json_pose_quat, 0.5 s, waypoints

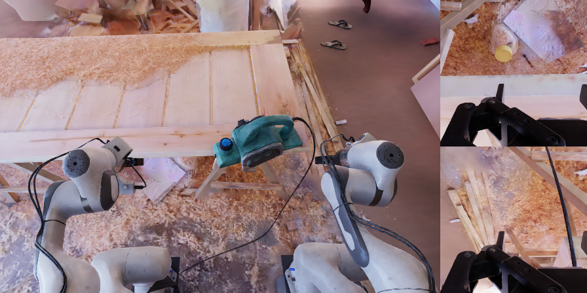R 348 -387 835, 45 2 -89, 2 100 3, 88. L 354 387 853, 50 0 -87, 1 100 1, 88. Camera -119 24 1685, 54 1 -84, -1 -100 -2
{"right": {"position": [0.348, -0.387, 0.835], "rotation": [0.231, 0.015, 0.973, 0.014], "gripper": 0.088}, "left": {"position": [0.354, 0.387, 0.853], "rotation": [0.256, 0.006, 0.967, 0.004], "gripper": 0.088}}

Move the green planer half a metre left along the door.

{"right": {"position": [0.352, -0.392, 0.901], "rotation": [0.136, 0.119, 0.982, 0.062]}, "left": {"position": [0.356, 0.345, 0.906], "rotation": [0.244, 0.114, 0.963, -0.015]}}
